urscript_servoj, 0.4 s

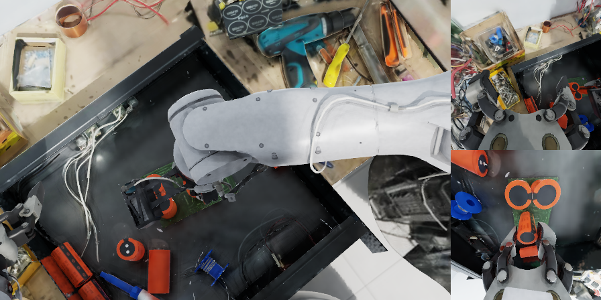R joints -13 -68 -4 -86 -26 -22 70, 389 -27 71, 0 13 -99, 100 0 0, 37. L joints 89 -85 -93 -126 77 -7 -63, 463 238 217, 81 -14 -57, -15 -99 3, 121. Camera 228 -3 920, 22 -10 -97, -44 -90 0
servoj([-0.2329, -1.1817, -0.0648, -1.4927, -0.4498, -0.3777, 1.2248]) # right
rq_move(176) # right
servoj([1.5453, -1.4880, -1.6288, -2.1938, 1.3427, -0.1233, -1.0984]) # left
rq_move(0) # left

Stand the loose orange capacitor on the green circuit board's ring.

servoj([-0.1960, -1.2348, -0.0988, -1.4081, -0.4214, -0.4031, 1.1881]) # right
rq_move(255) # right
